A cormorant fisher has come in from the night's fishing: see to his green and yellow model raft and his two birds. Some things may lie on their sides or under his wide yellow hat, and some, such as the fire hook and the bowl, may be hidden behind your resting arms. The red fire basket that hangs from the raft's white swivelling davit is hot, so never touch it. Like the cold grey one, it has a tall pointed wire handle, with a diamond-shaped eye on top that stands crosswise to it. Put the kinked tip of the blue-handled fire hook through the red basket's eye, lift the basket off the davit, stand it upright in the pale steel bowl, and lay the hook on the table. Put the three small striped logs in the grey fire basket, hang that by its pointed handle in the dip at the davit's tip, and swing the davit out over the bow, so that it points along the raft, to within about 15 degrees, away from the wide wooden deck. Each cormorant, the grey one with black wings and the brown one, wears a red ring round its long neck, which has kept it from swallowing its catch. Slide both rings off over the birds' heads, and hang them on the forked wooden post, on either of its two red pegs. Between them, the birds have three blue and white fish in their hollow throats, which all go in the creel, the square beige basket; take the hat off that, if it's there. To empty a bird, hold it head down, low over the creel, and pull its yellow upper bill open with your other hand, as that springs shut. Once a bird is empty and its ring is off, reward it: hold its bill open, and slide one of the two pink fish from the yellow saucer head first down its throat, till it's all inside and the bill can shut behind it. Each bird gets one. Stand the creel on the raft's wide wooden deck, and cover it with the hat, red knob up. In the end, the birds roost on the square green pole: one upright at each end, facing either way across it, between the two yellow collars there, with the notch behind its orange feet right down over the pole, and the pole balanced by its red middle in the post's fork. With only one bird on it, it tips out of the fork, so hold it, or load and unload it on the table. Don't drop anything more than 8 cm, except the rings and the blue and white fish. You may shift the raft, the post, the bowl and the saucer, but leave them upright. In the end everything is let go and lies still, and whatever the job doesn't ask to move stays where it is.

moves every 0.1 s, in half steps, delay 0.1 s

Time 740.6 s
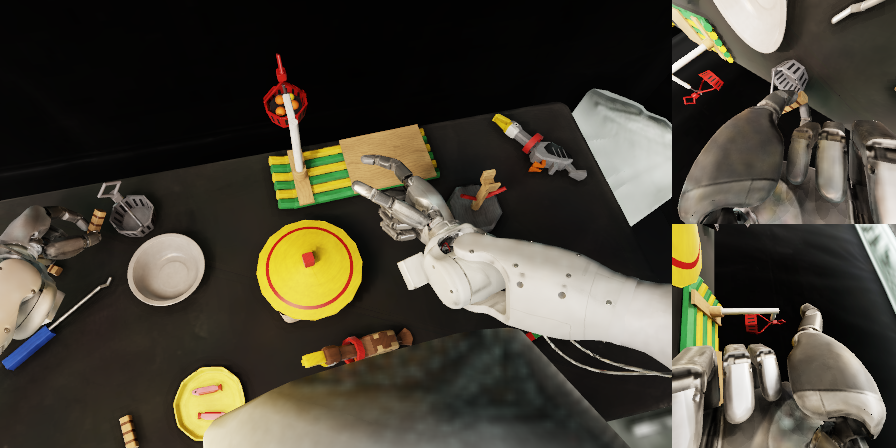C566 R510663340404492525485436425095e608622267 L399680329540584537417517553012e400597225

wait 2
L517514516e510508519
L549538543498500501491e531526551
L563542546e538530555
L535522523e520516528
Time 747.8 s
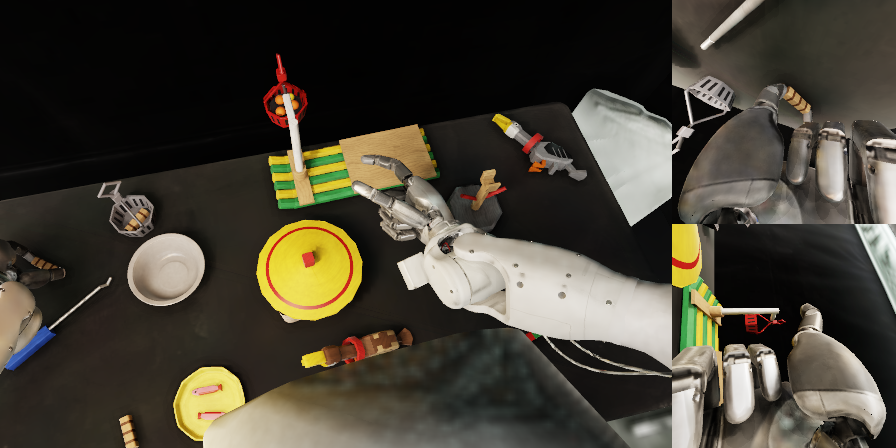C566 R510663340404492525485436425095e608622267 L373695318510597524408500539046e402605225

L498500500500500500460
L500500498500500500460
hold
hold
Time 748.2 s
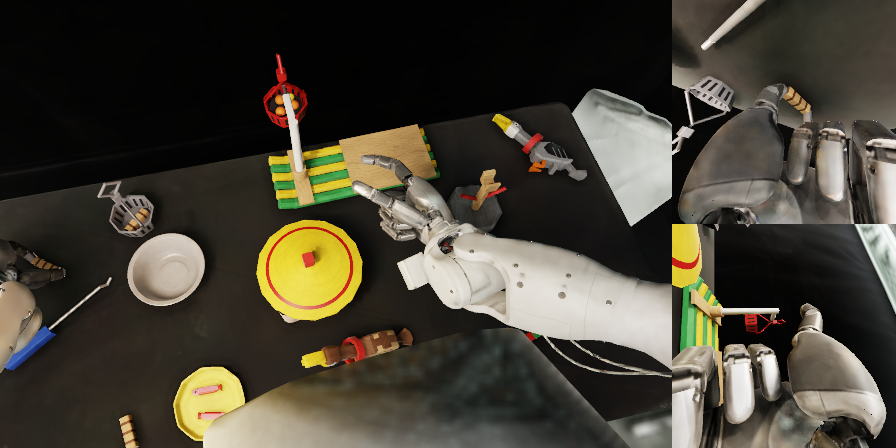C566 R510663340404492525485436425095e608622267 L373695318510597524408500540046e401605224

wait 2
L498480500
L500460500
L498472501
L498494500
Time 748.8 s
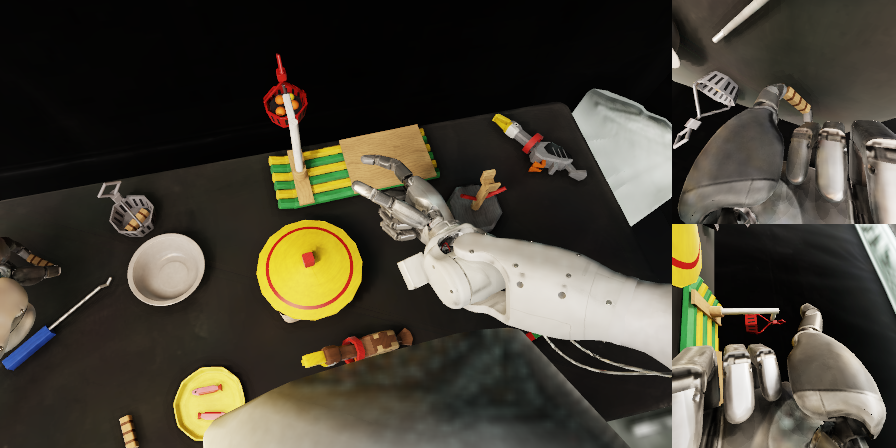C566 R510663340404492525485436425095e608622267 L374691318510597523408500540046e400602223

hold
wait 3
L514498510503504495490e500504500
L552490533513514481490e502510499
L594476554525524467490e503518495
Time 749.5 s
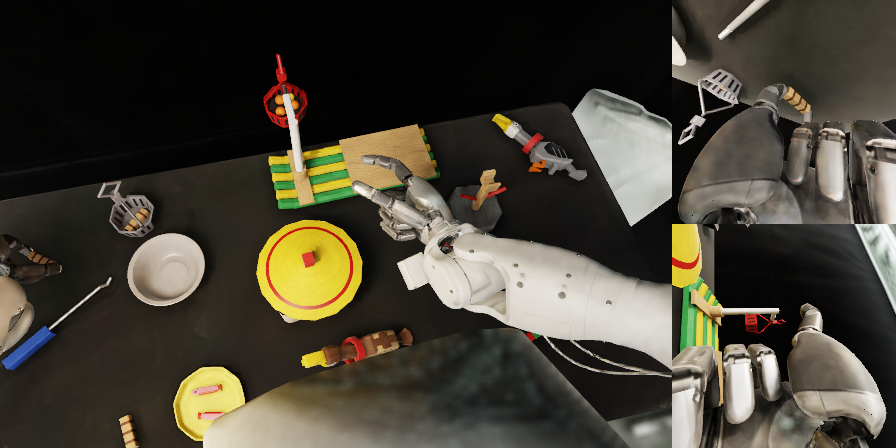C566 R510663340404492525485436425095e608622267 L376690320515596526409502542046e400603222

L615458561535528459490e504524491
L608444555537526460490e504524491
L584440543531522465490e504522493
L550458525520514478490e503514495
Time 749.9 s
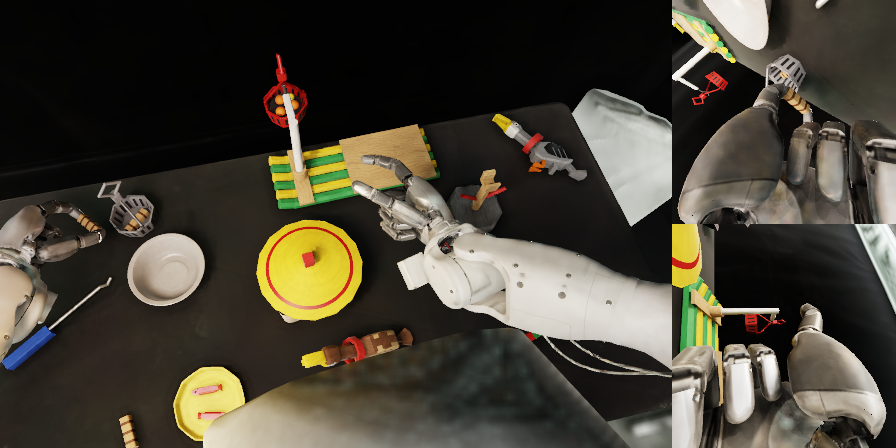C566 R510663340404492525485436425095e608622267 L398680332546578542422514561046e401607221

L517486506508506492490e500506498
L504498501
hold
hold
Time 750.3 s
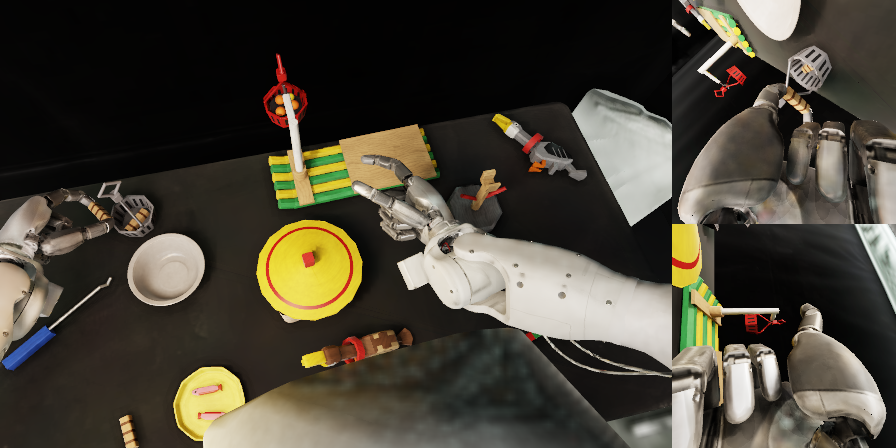C566 R510663340404492525485436425095e608622267 L402676334553572544426515565046e401609221

hold
L511512507e506508508
L525536516e519522525
L526542519e522524528
L514520510e511512515
